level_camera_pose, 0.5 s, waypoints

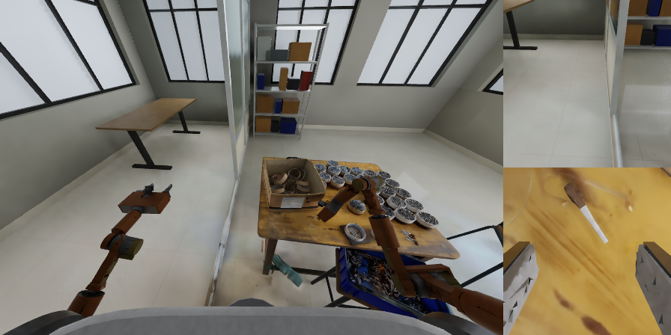R 370 661 410, -13 98 15, 76 0 65, 40. L -444 514 474, 2 16 99, 100 1 -2, 84. Base. Camera 719, 0 64 77, 100 0 0
R592665352487598515576500565040 L389629369502516599600501498084 B500500500

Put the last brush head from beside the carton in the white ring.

R589676355487598515575500566040
